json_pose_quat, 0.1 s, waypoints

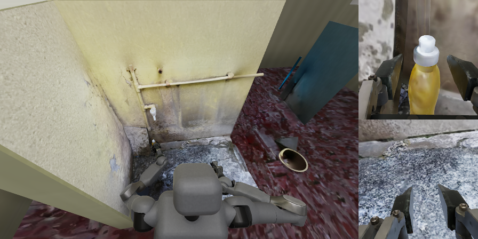R 421 -213 253, 79 14 -59, 16 -99 -1, 32. L 693 306 182, 88 40 -25, 41 -91 -1, 54. Camera -127 62 1368, 70 -2 -72, -1 -100 1
{"right": {"position": [0.421, -0.213, 0.253], "rotation": [0.041, -0.890, -0.069, -0.449], "gripper": 0.032}, "left": {"position": [0.693, 0.306, 0.182], "rotation": [0.133, -0.775, -0.164, -0.596], "gripper": 0.054}}

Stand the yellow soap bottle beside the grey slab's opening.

{"right": {"rotation": [0.042, -0.890, -0.069, -0.448]}, "left": {"position": [0.657, 0.256, 0.199], "rotation": [0.127, -0.777, -0.162, -0.594], "gripper": 0.055}}
